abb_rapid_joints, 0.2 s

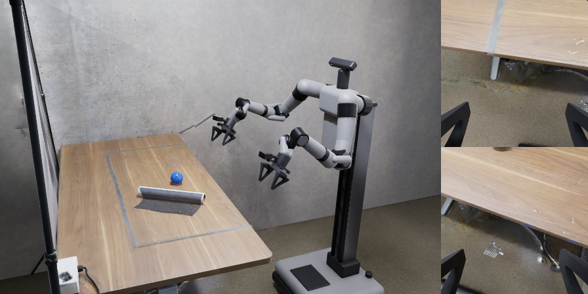R joints -13 44 3 -119 47 69 -4, 592 -265 143, 65 22 -73, 31 -95 -1, 89. L joints -13 13 15 -116 35 89 19, 592 293 142, 61 7 -79, 10 -99 0, 89. Torso joints 680. Base. Camera 1340 1661 865, -34 -87 -34, -93 37 0
T_ROB_R: MoveAbsJ [-12.8,43.7,2.9,-118.5,47.4,68.9,-4.1], vmax, fine, tool0;
T_ROB_R: g_MoveTo 89.4;
T_ROB_L: MoveAbsJ [-12.6,12.6,14.8,-116.4,35.5,89.4,19.4], vmax, fine, tool0;
T_ROB_L: g_MoveTo 88.9;
Set_torso [680.4];
Set_base [0.0,0.0,0.0];

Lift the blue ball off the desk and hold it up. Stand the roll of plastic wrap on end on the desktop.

T_ROB_R: g_MoveTo 88.6;
Set_base [9.1,-3.8,0.0];
